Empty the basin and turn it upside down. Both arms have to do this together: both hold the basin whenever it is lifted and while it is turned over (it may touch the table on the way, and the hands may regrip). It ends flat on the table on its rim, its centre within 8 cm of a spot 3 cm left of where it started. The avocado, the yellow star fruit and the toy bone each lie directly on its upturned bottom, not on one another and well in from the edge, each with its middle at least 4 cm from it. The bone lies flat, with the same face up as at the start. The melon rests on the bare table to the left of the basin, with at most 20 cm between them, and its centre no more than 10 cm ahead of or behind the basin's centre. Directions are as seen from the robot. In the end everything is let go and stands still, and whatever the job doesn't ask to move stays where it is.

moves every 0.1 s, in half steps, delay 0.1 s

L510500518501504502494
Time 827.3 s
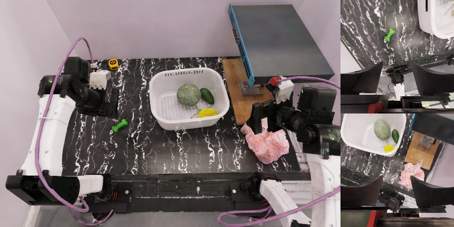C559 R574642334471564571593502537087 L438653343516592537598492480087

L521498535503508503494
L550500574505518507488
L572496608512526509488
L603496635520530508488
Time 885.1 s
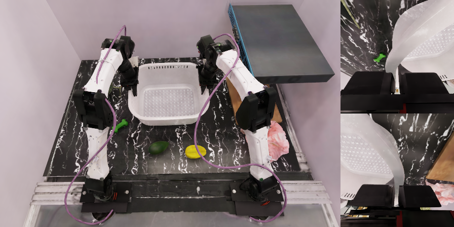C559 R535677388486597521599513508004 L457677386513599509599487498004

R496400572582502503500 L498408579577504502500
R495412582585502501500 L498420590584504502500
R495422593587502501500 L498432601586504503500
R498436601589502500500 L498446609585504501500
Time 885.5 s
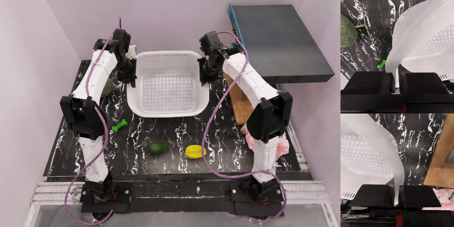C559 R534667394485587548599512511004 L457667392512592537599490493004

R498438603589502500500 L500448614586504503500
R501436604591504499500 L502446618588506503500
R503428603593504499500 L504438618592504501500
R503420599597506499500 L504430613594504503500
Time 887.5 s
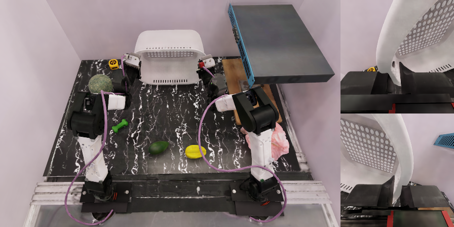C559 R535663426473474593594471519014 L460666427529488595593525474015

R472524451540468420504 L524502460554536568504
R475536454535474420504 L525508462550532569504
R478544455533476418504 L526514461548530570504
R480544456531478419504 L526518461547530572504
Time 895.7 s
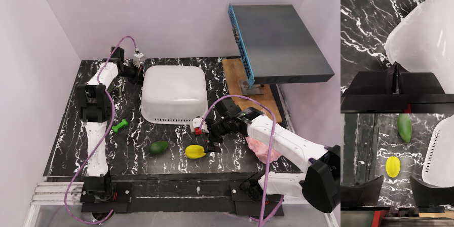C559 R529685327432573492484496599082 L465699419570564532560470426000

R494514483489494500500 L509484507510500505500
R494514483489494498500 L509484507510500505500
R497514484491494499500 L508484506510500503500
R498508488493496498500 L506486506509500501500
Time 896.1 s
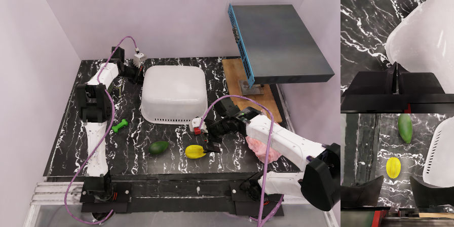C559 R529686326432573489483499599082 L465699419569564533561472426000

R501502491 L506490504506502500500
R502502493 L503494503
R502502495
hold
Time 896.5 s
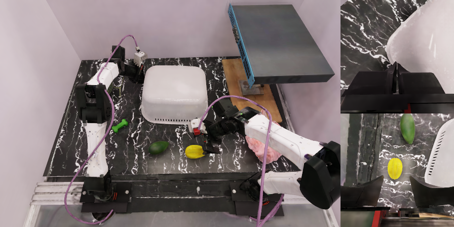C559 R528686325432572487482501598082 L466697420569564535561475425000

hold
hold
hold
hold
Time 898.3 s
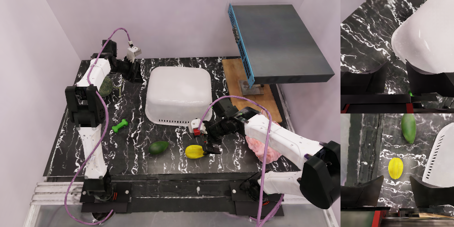C559 R528686325433573486482502598082 L457682413566564538563479425060

L396470344507502519500
L409496339503502520500
L421522333501502521500
L429534330501502521500
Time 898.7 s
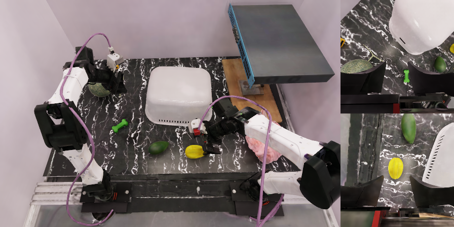C559 R528686325433573486482502598082 L442672389561566544566489425066

L441552334501502521500
L451564343501502521500
L470586385497502516500
L484600425496502512500
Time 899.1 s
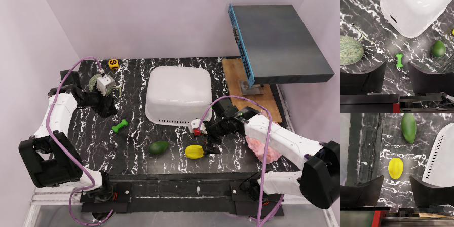C559 R528686325433573486482502598082 L435675363555569546566497425066

L490592472495502510500
L490578495496500508500
L488548508500500506500
L488536508
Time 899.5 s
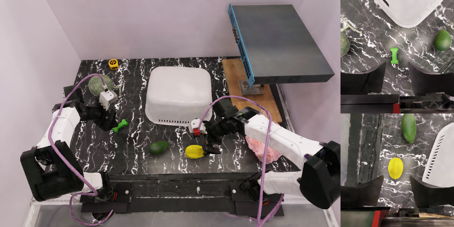C559 R528686325433573486482502598082 L435685357554571545566498425066

L490534501495500504500
L492534494492500503500
L493536492490500501500
L492532490490498501500
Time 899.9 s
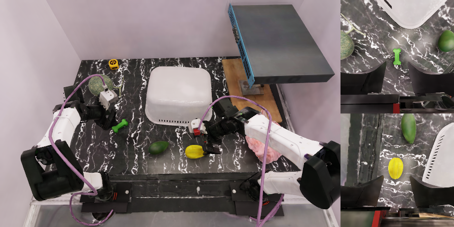C559 R528686325433573486482502598082 L434686358553570547566501424066

L494520494492498503500
L497508497
hold
hold
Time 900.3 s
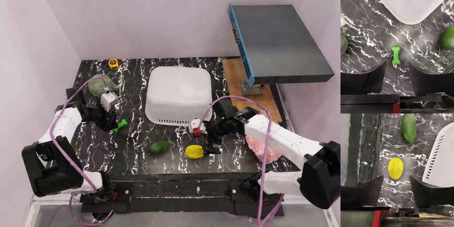C559 R528686325433573486482502598082 L434689357552573544566499425066

hold
hold
R493514498500502500500 L504514505
R488528496500506500500 L507528508
R480552490500510500500 L511552513
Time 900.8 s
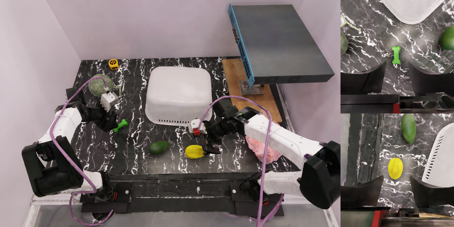C559 R528687325432572487482501598082 L433690357552573545566499425066

R476570487497514499500 L514566516
R475570494500514500500 L514566521
R475562507503514501500 L511558524
R478548514504512505500 L507542527506496498500
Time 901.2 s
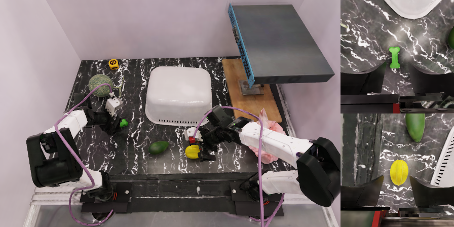C559 R526697321434574487484503599082 L435701357553574542565497424066

R480538516504510505500 L507532525506496500500
R485524512504508505500 L505518520506496498500
R488510508503506503500 L505506513
R494502506 L501500510
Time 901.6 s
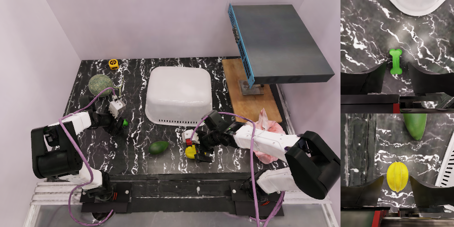C559 R523703322433573490487502599082 L436706360552573543565499424066

R497502503 L503498508
R501504502500502500494 L503500503499496498494
R500504500500502500494 L504500501497496497494
R502504499498502501488 L504500501497498497488
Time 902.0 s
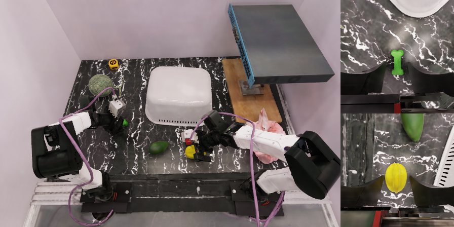C559 R523703323432573491487500599080 L436706361552573545565501424063

R501504497497502499488 L504500499497498499488
R501502497497502499488 L502500499499500498488
R502502499500500500488 L502498499500500500488
R500500500500500500488 L500498500500500500488
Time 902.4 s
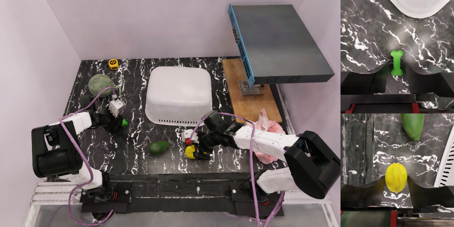C559 R523703323432573491488501599064 L436706361552573545566499425047

R500500500500500500488 L500498500500500500488
R501500497500500500488 L500498500500500500488
R502500499500500500488 L500498500500500500488
R502500499500500500488 L500498500500500500494
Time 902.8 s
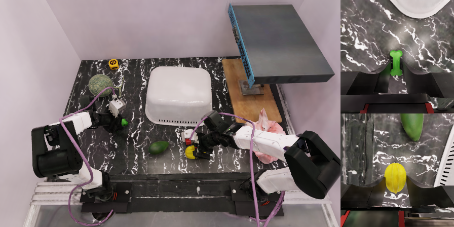C559 R523703323432573491488501599058 L436706361552573545566499425037

R502500499500500500494 L500498500500500500494
R501500497500500500494 L500498500500500500494
R502500499500500500494 L500498500500500500504
R502500499500500500504
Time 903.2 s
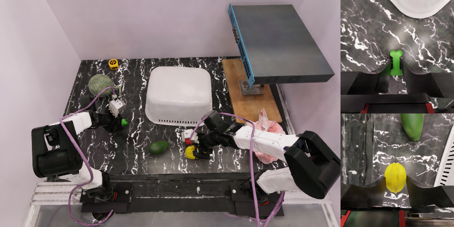C559 R523703323432573491488501599057 L436706361552573545566499425037

R501490497 L500488500
R501480497 L500478500
R502456499 L500456500
R500434500 L501432502
R496418506 L498416507
R491412510 L498414507
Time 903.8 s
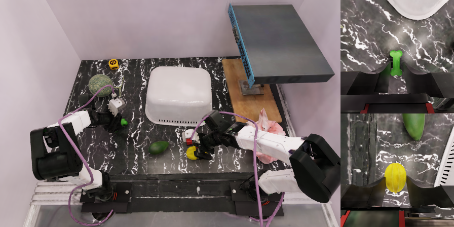C559 R524700322433573491488502599058 L437702360552573544566498425037

R496432506 L500434500
R500450500 L502454493
R501468497 L501472491
R498474501 L501478496
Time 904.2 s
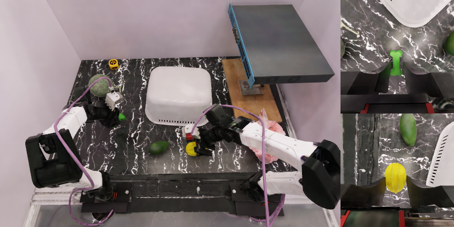C559 R523692322432573491488501599058 L436694361552573544566498425037

R494474506 L500480500
R491472510 L499478504
R489472510504500505500 L498478507507500502500
R489472512504500505500 L499478509507500502500
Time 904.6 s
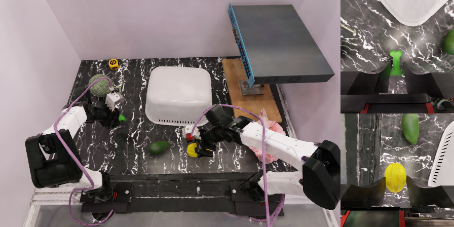C559 R524692322433574490489503599058 L437694360553574543566496425037

R491476510504500505500 L499480509507500502500
R495484504 L498488507
R500494500 L499496503
hold
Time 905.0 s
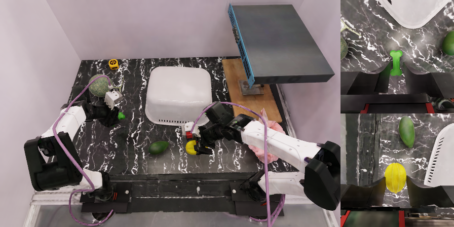C559 R523688323432573492488501599058 L436691361552572545566499425037

hold
hold
hold
R496492512496504495500
R496482525495512491500
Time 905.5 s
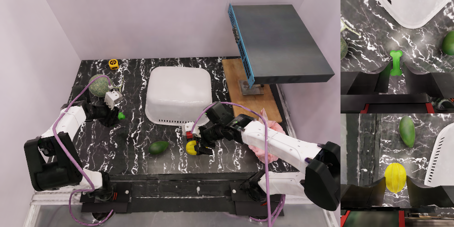C559 R523688323432573491489501599058 L437691361552573545566499425037

R492464554487526481500
R497456575484538472500
R502444601478552463500
R511436615477562459500
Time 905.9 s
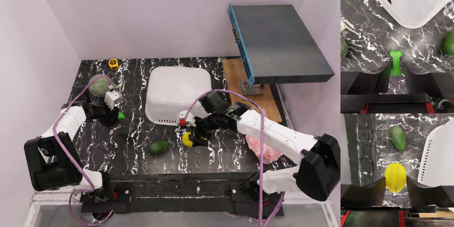C559 R518679332435575495498504600058 L437691361552573545566499425037

R517432619480570461500
R521432618483574464500
R524436621489576470500
R526438627495580474500
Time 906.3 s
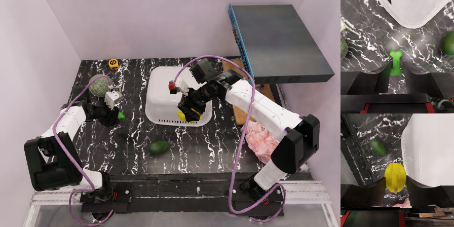C559 R515663353444582510528508596058 L436691361552573545566499425037

R531452640502586482500
R535464651509590488500
R543492663514596497500
R549510674518600502500
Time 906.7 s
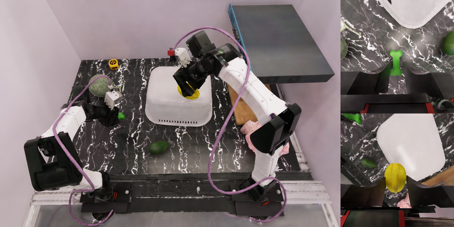C559 R515652375455583533562503578058 L436691361552573545566499425037

R553534666521594505500
R550542665527588510500
R538550631527566510500
R529560600524550508500
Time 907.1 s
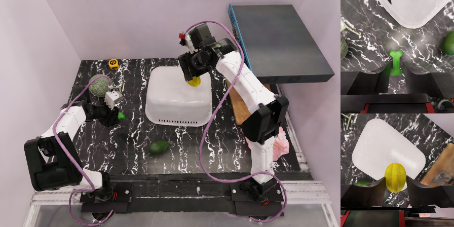C559 R521656395470579553588501547058 L436691361552573545566499425037

R520562567517532505500
R512548547515520501500
R508516540516514503500
R510500535515512501500
